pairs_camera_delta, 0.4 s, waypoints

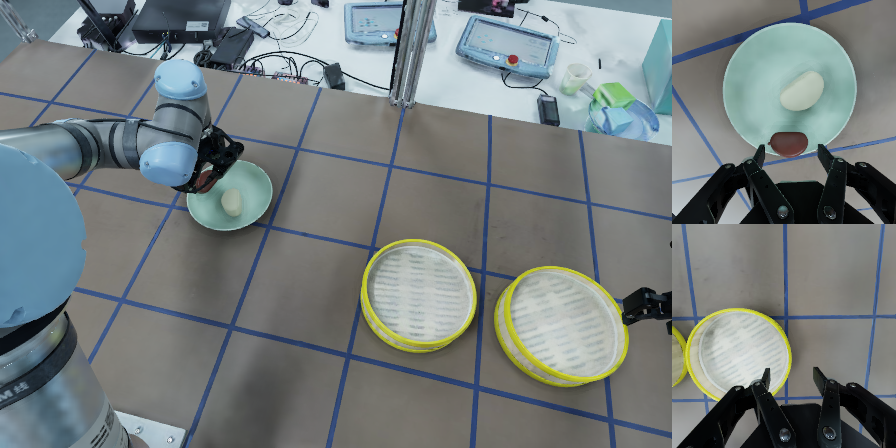R 535 170 669, 0 50 87, 97 19 -11, 70. L -306 -108 903, -18 39 90, -46 77 -43, 81. Camera 785, 1 -50 -87

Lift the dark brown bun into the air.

R: position x=+0 y=+0 z=+0 grip=-1 | L: position x=-2 y=+7 z=+20 rotation rx=-0.5 ry=-0.4 rz=-0.1 grip=+1
